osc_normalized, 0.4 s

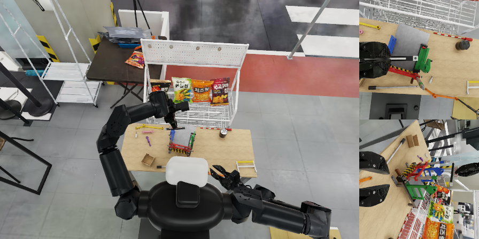R 267 -186 192, 69 58 -43, 64 -77 0, 23. L 495 47 297, 1 -27 -96, -99 -10 2, 4. Camera -125 42 1408, 52 -1 -85, 2 -100 3

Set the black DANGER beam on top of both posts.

[0.000, 0.000, 0.000, 0.000, 0.000, 0.000, 0.50, -0.205, -0.114, 0.099, 0.001, 0.012, -0.324, 1.00]
